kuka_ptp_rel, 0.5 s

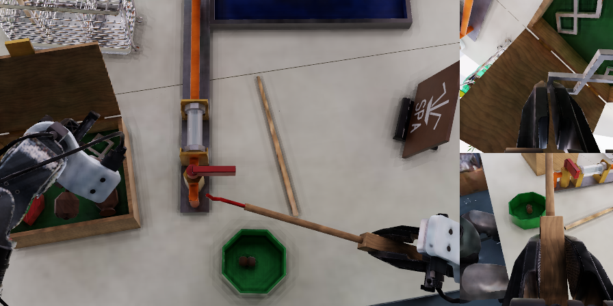R joints 33 -71 -23 -11 51 -4 71, 186 -205 129, 35 84 -42, 92 -38 1, 20. L joints -74 64 -54 15 25 -21 -63, 397 168 154, 56 -13 -82, -50 74 -45, 4. Camera 72 8 930, 32 -5 -95, -16 -99 0

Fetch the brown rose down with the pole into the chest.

R: PTP_REL {A1 0.05, A2 -0.06, A3 0.03, A4 0.15, A5 0.14, A6 -0.32, A7 0.48}
R: GRIP(0.0)
L: PTP_REL {A1 -4.32, A2 -8.93, A3 -5.18, A4 13.54, A5 4.29, A6 1.13, A7 -5.65}
L: GRIP(0.0)
